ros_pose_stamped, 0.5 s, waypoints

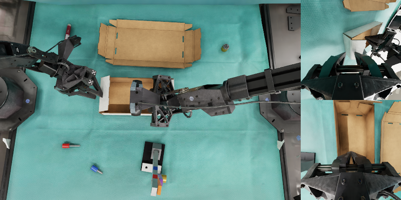R -3 0 17, 15 43 -89, 99 -4 14, 0. L 16 168 56, -26 -64 -72, 1 -75 66, 33. Camera -130 9 684, 20 -2 -98, 1 -100 2
right_pose: {position: {x: -0.0034, y: -0.0003, z: 0.0173}, orientation: {x: -0.691, y: -0.685, z: -0.208, w: 0.104}}
right_gripper: {position: 0.0000}
left_pose: {position: {x: 0.0157, y: 0.1677, z: 0.0561}, orientation: {x: 0.926, y: -0.040, z: -0.125, w: 0.353}}
left_gripper: {position: 0.0325}

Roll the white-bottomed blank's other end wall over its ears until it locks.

right_pose: {position: {x: -0.0026, y: -0.0102, z: 0.0045}, orientation: {x: -0.695, y: -0.686, z: -0.197, w: 0.090}}
left_pose: {position: {x: 0.0160, y: 0.1452, z: 0.0460}, orientation: {x: 0.964, y: -0.027, z: -0.126, w: 0.232}}
left_gripper: {position: 0.0330}
